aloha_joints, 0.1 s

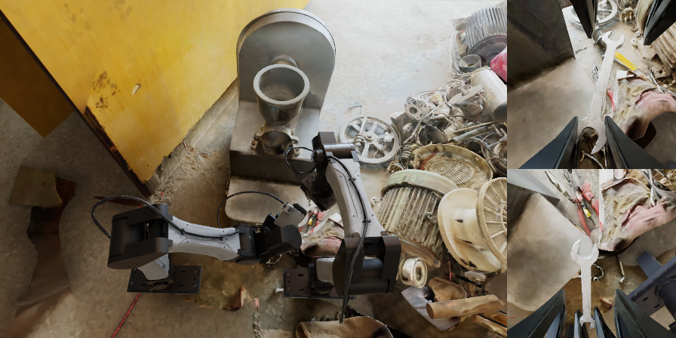R joints 5 75 64 -79 -1 58, 201 -209 263, -1 2 -100, -80 -60 0, 44. L joints -81 91 45 1 -34 -27, 157 -142 220, 65 -49 -58, -62 -79 -2, 24. Camera -154 -42 1070, 49 2 -87, 3 -100 0
[-1.406, 1.594, 0.792, 0.025, -0.594, -0.475, 0.24, 0.086, 1.315, 1.110, -1.376, -0.023, 1.009, 0.45]

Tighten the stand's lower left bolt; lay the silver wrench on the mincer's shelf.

[-1.332, 1.418, 0.692, -0.039, -0.483, -0.398, 0.00, 0.038, 1.321, 1.203, -1.447, -0.020, 0.899, 0.45]
